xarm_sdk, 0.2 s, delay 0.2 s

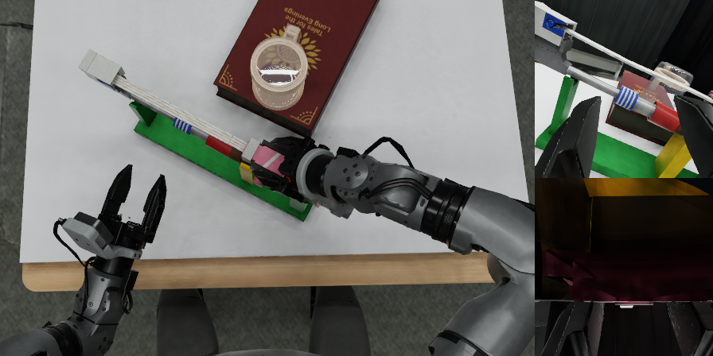R 297 -19 162, 36 60 -71, -86 51 -1, 40. L 279 147 160, 93 -36 11, -37 -83 41, 52. Camera 125 -11 952, 18 -1 -98, -4 -100 0
right.set_servo_cartesian([296.8, -18.8, 162.1, -179.2, 44.6, -120.0])
right.set_gripper_position(416)
left.set_servo_cartesian([279.3, 147.4, 160.3, 75.5, -64.8, 81.9])
left.set_gripper_position(543)

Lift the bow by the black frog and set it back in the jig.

right.set_servo_cartesian([291.2, -22.1, 152.8, -180.6, 43.0, -121.0])
right.set_gripper_position(0)
left.set_servo_cartesian([279.2, 147.4, 160.2, 75.7, -64.8, 81.8])
left.set_gripper_position(533)
